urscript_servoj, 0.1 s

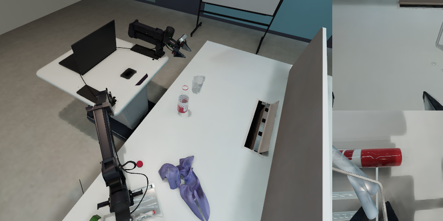R joints -39 147 133 -53 8 0, 438 -691 16, 17 -34 -92, -66 -74 16, 15. L joints -1 0 1 -17 -1 -1, 236 302 112, 95 0 -31, 1 -100 1, 88. Camera 627 -660 792, -30 52 -80, 86 51 0
servoj([-0.6741, 2.5723, 2.3281, -0.9326, 0.1452, 0.0022]) # right
rq_move(212) # right
servoj([-0.0234, 0.0079, 0.0188, -0.2893, -0.0208, -0.0124]) # left
rq_move(0) # left

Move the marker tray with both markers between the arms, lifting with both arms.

servoj([-0.6738, 2.5665, 2.3145, -0.9264, 0.1437, 0.0025]) # right
rq_move(232) # right
